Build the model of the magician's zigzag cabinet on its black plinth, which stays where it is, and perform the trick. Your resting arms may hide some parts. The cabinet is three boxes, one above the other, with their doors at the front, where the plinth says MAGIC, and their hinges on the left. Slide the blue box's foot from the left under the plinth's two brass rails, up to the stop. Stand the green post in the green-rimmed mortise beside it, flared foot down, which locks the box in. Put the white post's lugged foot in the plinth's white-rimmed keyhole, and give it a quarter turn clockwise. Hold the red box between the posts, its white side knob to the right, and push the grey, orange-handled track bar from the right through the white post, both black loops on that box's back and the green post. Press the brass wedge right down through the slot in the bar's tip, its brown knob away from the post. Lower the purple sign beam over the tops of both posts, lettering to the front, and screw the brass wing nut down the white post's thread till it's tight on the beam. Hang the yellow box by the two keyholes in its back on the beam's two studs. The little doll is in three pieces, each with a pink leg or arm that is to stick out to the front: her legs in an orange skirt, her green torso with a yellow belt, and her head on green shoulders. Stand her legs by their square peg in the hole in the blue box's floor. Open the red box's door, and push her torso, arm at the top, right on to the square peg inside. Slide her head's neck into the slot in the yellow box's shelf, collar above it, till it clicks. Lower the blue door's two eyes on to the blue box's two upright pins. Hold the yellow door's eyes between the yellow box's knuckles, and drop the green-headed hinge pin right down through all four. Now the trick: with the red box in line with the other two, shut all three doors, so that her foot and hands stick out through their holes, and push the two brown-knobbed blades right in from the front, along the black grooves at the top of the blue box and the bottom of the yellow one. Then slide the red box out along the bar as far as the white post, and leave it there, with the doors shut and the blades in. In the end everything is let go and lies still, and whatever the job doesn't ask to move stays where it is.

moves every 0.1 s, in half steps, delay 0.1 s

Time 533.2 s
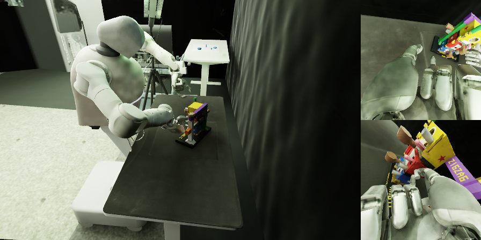C532 R514673525564507576505400505013e446613431 L513659593577540451438532429038e426583654

R495500493
R495500493
R495500493e504488498
R497502493e505486498
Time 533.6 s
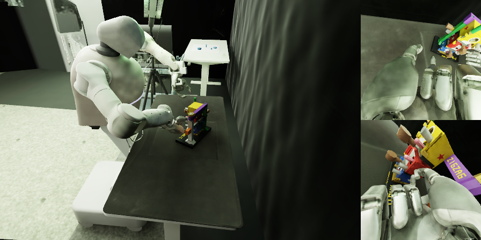C532 R514673524564507576505400505013e446612430 L513659593577540451438532429038e426583654

R498500495
R496500495
R495500493
R495500493
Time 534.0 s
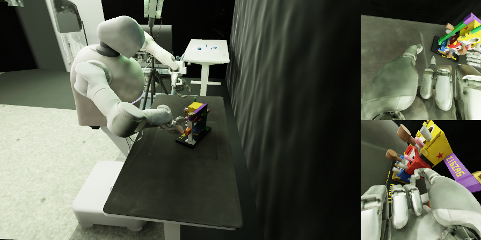C532 R513673523564507576505400505013e446610429 L513659593577540451438532429038e426583654

R495502493
R495500493
R497500493
R498500495
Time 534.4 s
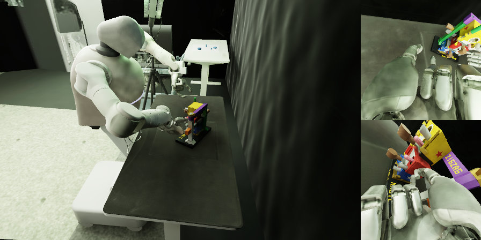C532 R512673522565507576505400505013e445610428 L513659593577540451438532429038e426583654

R496500495
R495500493
R495500493e504490498
R496502495e504488498
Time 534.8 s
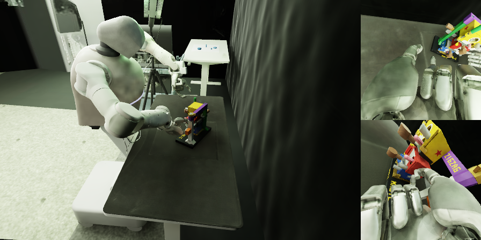C532 R511673520565507576505400505013e444609427 L513659593577540451438532429038e426583654

R496500495
R495500493
R497502493
R495500493
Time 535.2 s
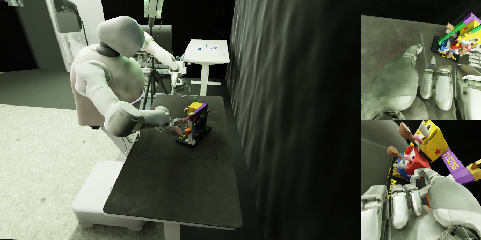C532 R510673519565507576505400505013e444608427 L513659593577540451438532429038e426583654

R495500493
R495500493
R495500493
R496502495
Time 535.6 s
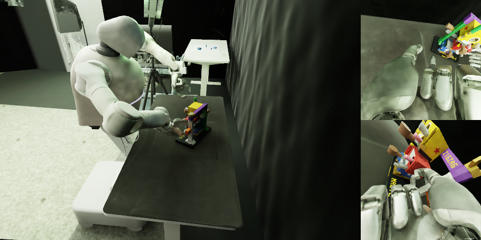C532 R510673518565507576505400505013e443608426 L513659593577540451438532429038e426583654

R496502495
R495500493
R495500493
R495500493
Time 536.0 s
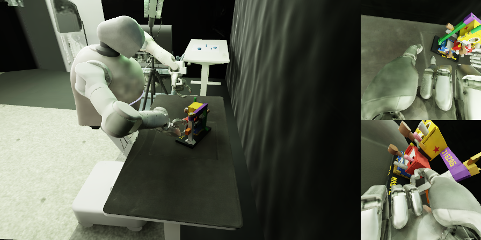C532 R509673517565507576505400505013e442607425 L513659593577540451438532429038e426583654

R495500493
R496502495
R496502495
R495500493
